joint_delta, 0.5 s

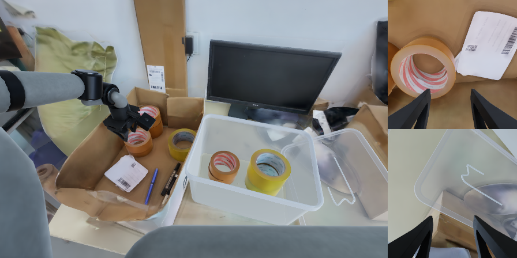R joints -91 109 -92 -115 -11 -30 -68, 266 -392 287, 0 0 -100, 89 46 0, 44. L joints -65 53 -76 -81 -9 -2 -62, 508 282 138, 0 0 -100, -93 37 0, 44. Torso joints 640. Base. Camera 64 58 620, 70 0 -72, 0 -100 0

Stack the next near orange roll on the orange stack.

R500500500500500500500501 L519487506532481490519501 B500500500
